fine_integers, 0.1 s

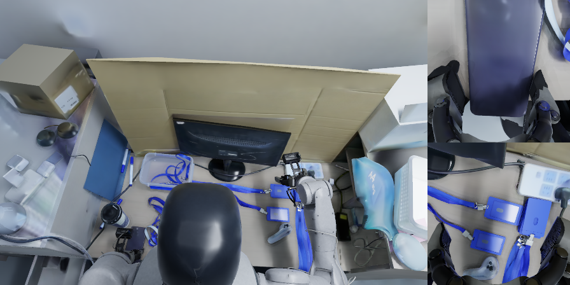R 464 -350 212, 57 15 -81, 26 -96 1, 121. L 128 331 10, 40 0 -92, 2 -100 0, 82. Camera 2 -38 1338, 47 3 -88, 7 -100 1
46395,-34954,21198,-28956,-3906,-9365,12060,12793,33131,991,30736,280,6460,8179

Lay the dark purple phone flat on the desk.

46395,-34954,21198,-28956,-3906,-9365,12060,12794,33131,990,30745,272,6427,4054
